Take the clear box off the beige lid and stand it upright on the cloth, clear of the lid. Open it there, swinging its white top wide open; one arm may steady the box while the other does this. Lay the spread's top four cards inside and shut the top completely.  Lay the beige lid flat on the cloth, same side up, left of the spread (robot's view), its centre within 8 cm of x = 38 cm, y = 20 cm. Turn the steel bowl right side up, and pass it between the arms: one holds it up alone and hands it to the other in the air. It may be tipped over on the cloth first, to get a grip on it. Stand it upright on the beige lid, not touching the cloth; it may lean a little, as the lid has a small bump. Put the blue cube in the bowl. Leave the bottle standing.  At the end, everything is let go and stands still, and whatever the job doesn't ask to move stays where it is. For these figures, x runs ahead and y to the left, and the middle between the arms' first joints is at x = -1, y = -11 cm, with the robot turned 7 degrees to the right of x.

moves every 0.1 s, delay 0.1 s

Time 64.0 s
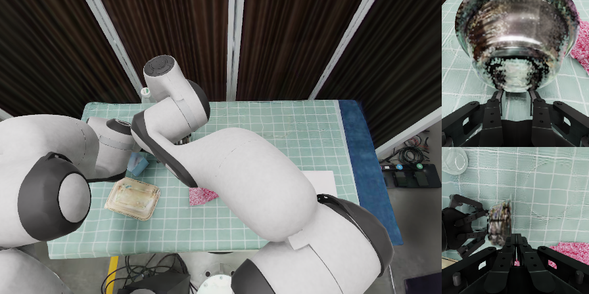C567 R471688339503600501600497508002e530590242 L458721338571570505508500400030e425586260

R529513500499500513508 L494499500500500509500
R525514501499500514508 L490498499499500510500
R520514500499499516507 L487497499499500511500
R514519499498499518514 L487490499499500511500
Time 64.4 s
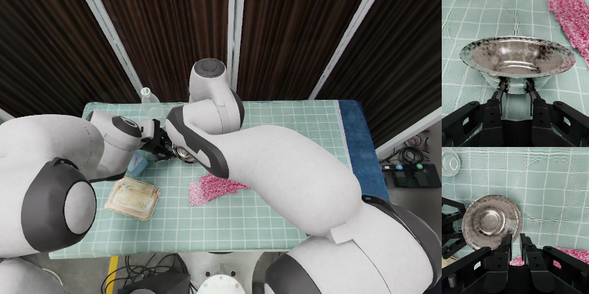C567 R483693340484599499598516507015e540585242 L454721338560580504507500400030e429583257

R506519500498500519507 L488485499499500510500
R491518500499500518510 L487479499499500506500
R489518500499500516505 L488478499500500503500
R493514500499500511500 L490485498
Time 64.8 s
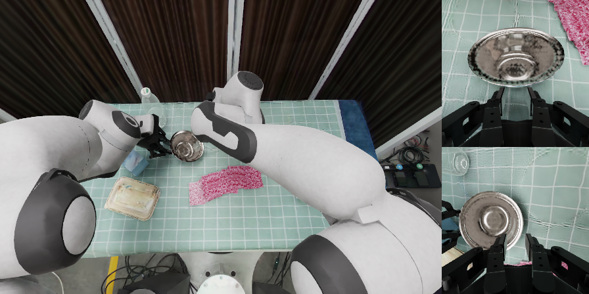C567 R485700340460592497591540506028e548586245 L449714338550587503507500400030e432578252

R495509501500500508505 L495488499
R495505501500500507505 L499488500
R495507500500500506505 L498487501
R498507501500499505500 L497490500
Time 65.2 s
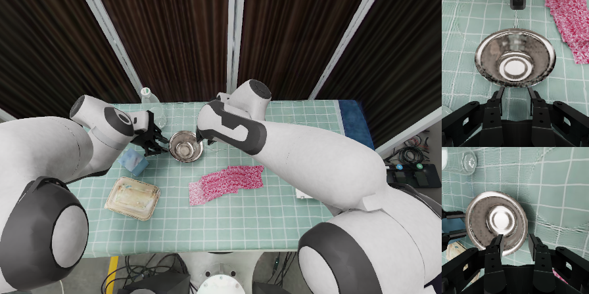C567 R483704339450587496586550506035e552589248 L447708338549587504507500400030e432575249

R497504501500500504500 L498493499
R496503501500500504500 L499493500
R498504502500500504500 L499492500
R498505501500500504500 L498493500
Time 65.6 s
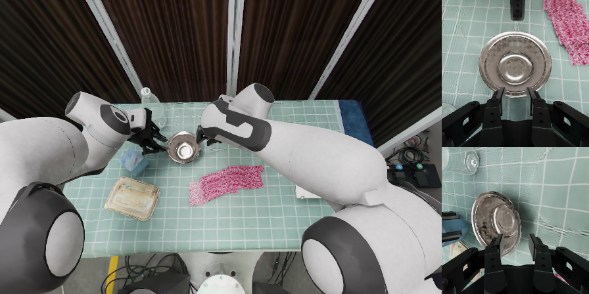C567 R482706339446584496584554506035e553591250 L446705337549587503507500400030e432574247

R498504502500500504500 L498495500
R498502501 L499497500
R498501501
R499499502
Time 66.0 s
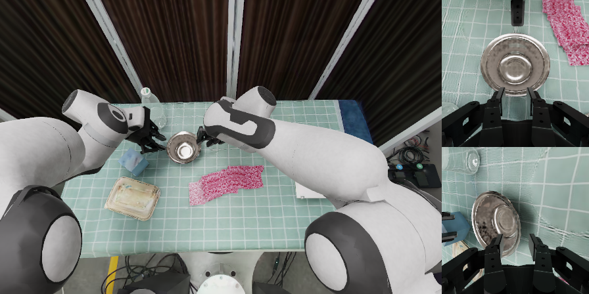C567 R482708339443582496582557506035e555592251 L446703337549587503507500400030e432573245

R499499502
hold
hold
hold
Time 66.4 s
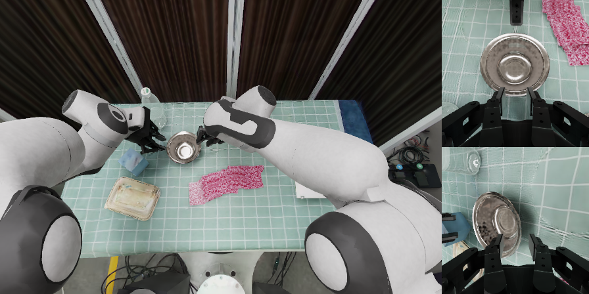C567 R482707340443582496582557506035e555592251 L446703337549587503507500400030e432573245

hold
hold
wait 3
R495511501 L499494496496493500500
R491522502 L497487493491487500500
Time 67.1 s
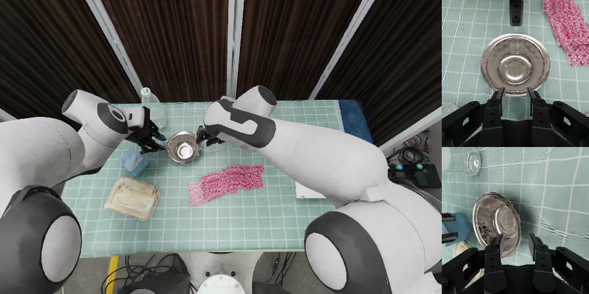C567 R482707340442582496581558506035e555593251 L446703337550587503507500400030e432573245

R487527502 L496482489490485499505
R487523501 L496482489490485499505
R492509501 L498492493494491500500
R496505501 L499492493494492500500
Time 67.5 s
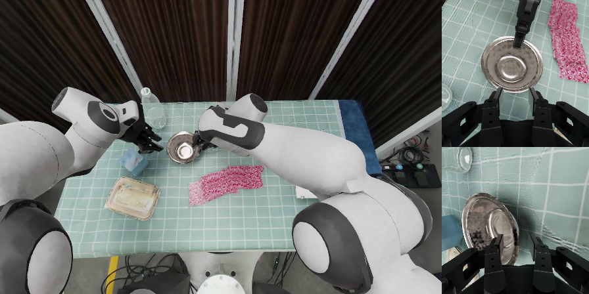C567 R477717340442581496581558506035e553599256 L444697334550586502529486405035e432570240

R498505501 L499489493492488500500
R498505500 L497489493494491500500
R498503500500500499464 L498490493495492500500
R500499501500500499464 L500494494494491500500
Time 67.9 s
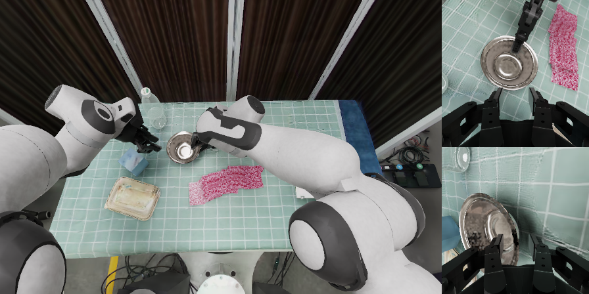C567 R475719340442581496581558506034e552601256 L443693332550586501541477412035e432568236

R501499501500500499467 L499493494495492500500
R501500500500500500476 L500493495496494500500
R500500499500500500485 L499495495496494499500
R501500499500500499491 L500496495495493500500
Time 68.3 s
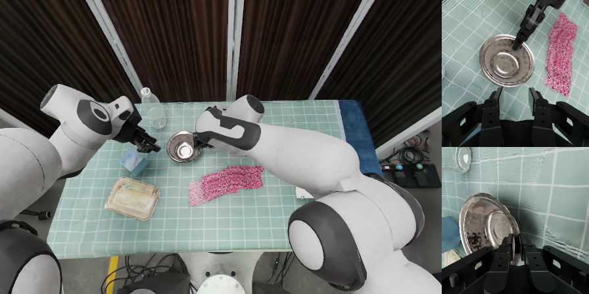C567 R475718340442582496581558506009e552601256 L443690330550586501550472418035e432567234

R501500499500500499491 L500493494495492500500
R501500499500500499491 L501493494495492500500
L500496496497496500500
hold
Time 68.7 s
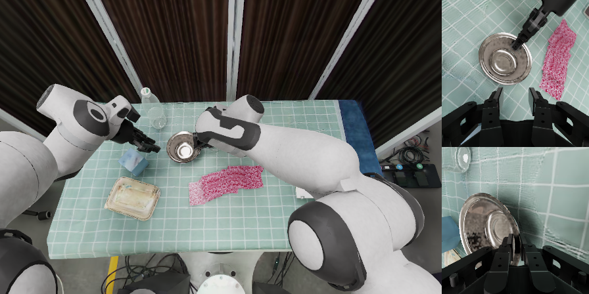C567 R475719340443582496582558506009e551601256 L443688328551586500558466426035e432566232

hold
hold
R501490499 L501498497496493499500
R501479498 L501495495492487499500
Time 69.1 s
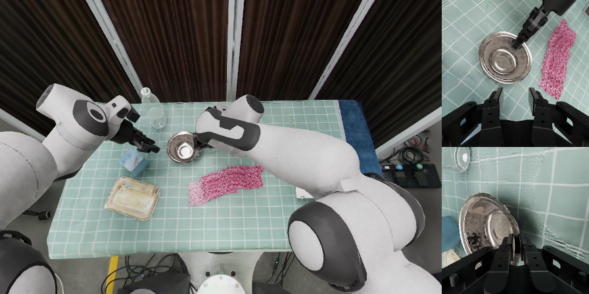C567 R475719340443582495582557506009e551600256 L443688328551586500558466427035e432566231

R501469490500502501491 L502494494490485499500
R502467482 L502494494490485499500
R504473474500503501491 L502497495491486500500
R504477475500504500491 L501498495492487500500
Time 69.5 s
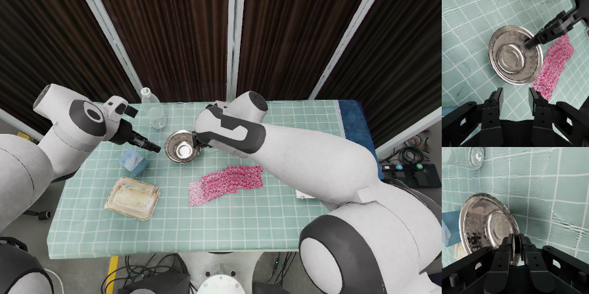C567 R476707335443582497582557504009e553591250 L443686326552585499573455448035e432565230

R502483479500504501491 L501498496494491500500
R501486483 L501499497495493500500
R502488487501502501491 L501499497496493500500
R502488488 L501499497497494500500
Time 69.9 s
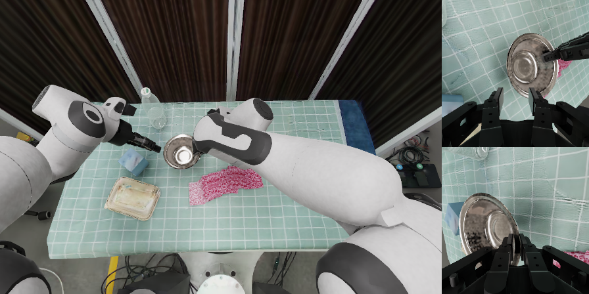C567 R478701327443582499582557501009e554583242 L444686325553585499579451463035e432565229

R500489489 L501499497498495500500
R500492492500501501491 L501499498498496499500
R501494495 L502499499498497499500
R501494495 L501499499498497500500
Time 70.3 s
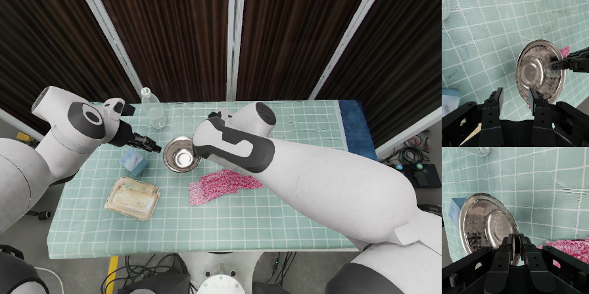C567 R478697323443582500582557499009e554579238 L444685324553585499581449470035e432564228

R499495497
R499497499 L501499498496493500500
L502499496492487499500
L504499495490485499500
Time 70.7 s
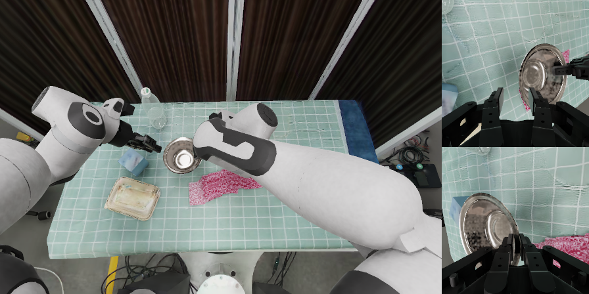C567 R479696322443582500582557499009e554577236 L444685323553585499583447480035e432564228

L505499495491485499500
L503499497495491500500
L501499498
hold
